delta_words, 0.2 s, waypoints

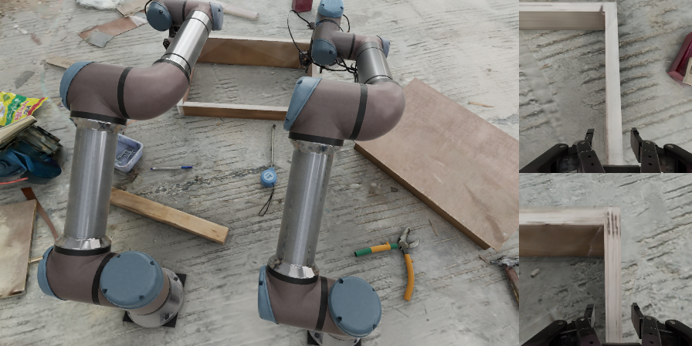R 233 836 996, 1 97 24, 100 0 -5, 50. L -264 834 1022, 0 100 0, -100 0 5, 50. Camera 920, 2 85 53, 100 -3 0

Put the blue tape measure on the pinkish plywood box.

R up 20 away 1 tipaway 0 open 26 L up 20 tipaway 0 open 26
